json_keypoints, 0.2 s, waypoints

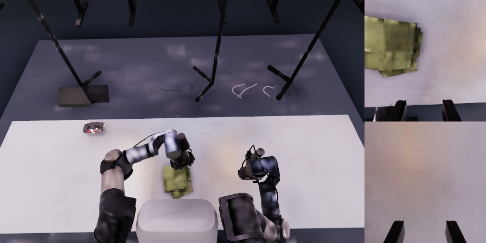R 255 -366 157, 12 1 -99, -2 -100 -1, 45. L 295 -31 215, -7 -24 -97, 26 -94 22, 39. Camera -122 -25 1336, 53 1 -85, -1 -100 -1
{"right": {"points": [240.8, -367.1, 275.7, 255.8, -333.2, 157.0, 254.6, -398.5, 156.2]}, "left": {"points": [303.9, -1.4, 331.0, 303.2, -58.2, 221.3, 287.8, -3.0, 208.5]}}

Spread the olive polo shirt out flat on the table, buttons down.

{"left": {"points": [267.8, -20.8, 280.6, 268.2, -61.8, 164.0, 258.7, -3.9, 158.5]}}
